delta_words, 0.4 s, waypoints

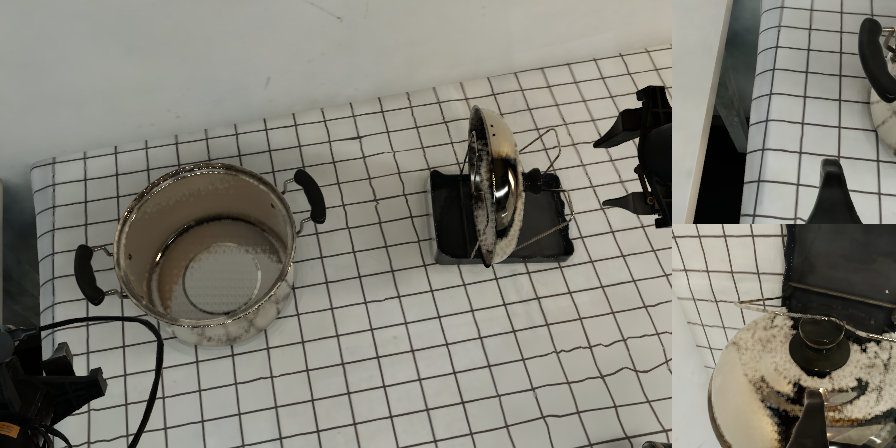R 311 607 376, -29 91 31, 8 34 -94, 60. L -289 610 160, -20 69 69, 96 -1 29, 41. Camera 835, 0 89 46, 100 0 0

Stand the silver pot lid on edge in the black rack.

done
